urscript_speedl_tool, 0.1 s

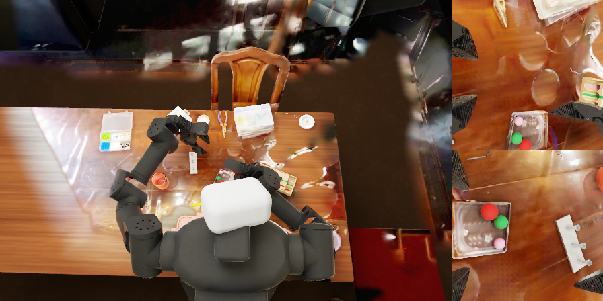R 0 1303 343, -47 87 15, 30 0 95, 92. L -105 1258 485, 48 87 -12, -24 0 -97, 44. Camera 1345, -1 94 35, 100 1 0

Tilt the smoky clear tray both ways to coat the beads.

speedl(in_tool([0.003, -0.001, 0.114, 0.00, 0.00, 0.00]), a=5) # right
rq_move(0) # right
speedl(in_tool([0.000, 0.000, 0.000, 0.00, 0.00, 0.00]), a=5) # left
rq_move(132) # left
